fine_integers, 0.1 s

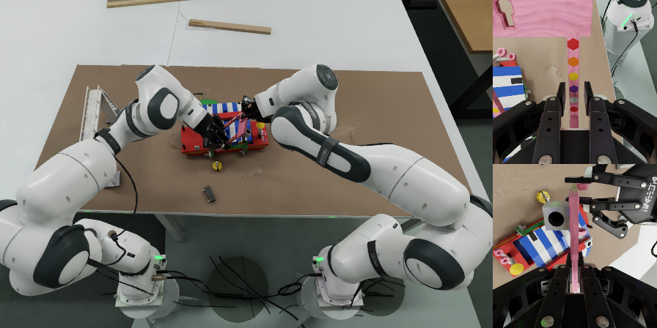R 396 -14 335, 25 56 -79, 15 79 60, 9. L 330 48 269, -15 -60 -78, -99 12 10, 25. Camera -189 -7 1126, 46 -1 -89, 0 -100 2
39608,-1432,33474,3342,27840,9111,907,32972,4790,26949,17125,-18729,4908,2475

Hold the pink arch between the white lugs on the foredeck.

39561,-1483,33346,3349,27859,9093,35,33161,5359,27518,17148,-18733,4919,2442
